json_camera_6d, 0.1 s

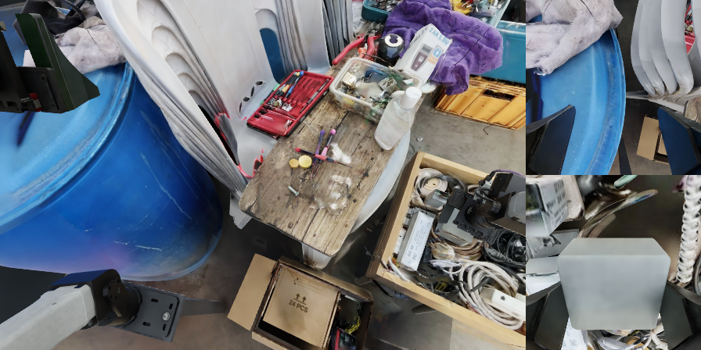R 571 150 789, 28 13 95, 84 44 -31, 82. L -285 -127 380, 21 -48 85, 98 12 -18, 87. Camera 558, -10 -44 -89
{"right": {"position": [0.571, 0.150, 0.789], "rotation": [0.459, -0.889, -0.013, 0.844, 0.440, -0.307], "gripper": 0.082}, "left": {"position": [-0.285, -0.127, 0.380], "rotation": [0.020, -0.871, -0.491, 0.977, 0.122, -0.177], "gripper": 0.087}}

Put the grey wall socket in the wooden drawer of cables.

{"right": {"position": [0.571, 0.150, 0.789], "rotation": [0.459, -0.889, -0.013, 0.844, 0.440, -0.307], "gripper": 0.087}, "left": {"position": [-0.285, -0.127, 0.380], "rotation": [0.020, -0.871, -0.491, 0.977, 0.122, -0.177], "gripper": 0.087}}
